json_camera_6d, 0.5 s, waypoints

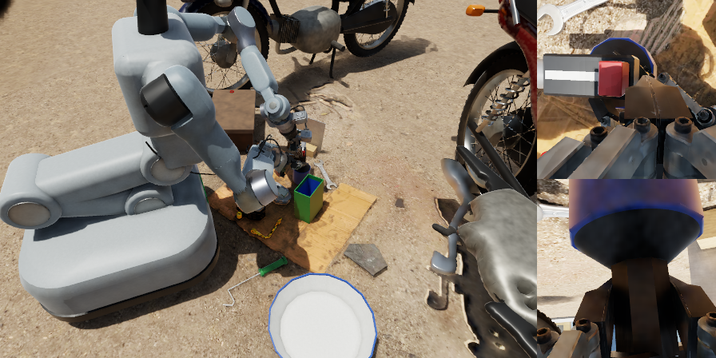R 158 -77 1475, 65 3 76, -60 -60 53, 33. L 143 -99 1386, 38 53 76, -7 83 -55, 0. Camera 1109, 0 -71 -71
{"right": {"position": [0.158, -0.077, 1.475], "rotation": [-0.468, 0.802, 0.371, -0.599, -0.596, 0.535], "gripper": 0.033}, "left": {"position": [0.143, -0.099, 1.386], "rotation": [0.924, -0.157, -0.348, -0.067, 0.830, -0.553], "gripper": 0.000}}

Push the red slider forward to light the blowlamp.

{"right": {"position": [0.158, -0.078, 1.476], "rotation": [-0.470, 0.802, 0.368, -0.599, -0.596, 0.535], "gripper": 0.000}, "left": {"position": [0.145, -0.113, 1.396], "rotation": [0.924, -0.157, -0.349, -0.066, 0.833, -0.550], "gripper": 0.000}}
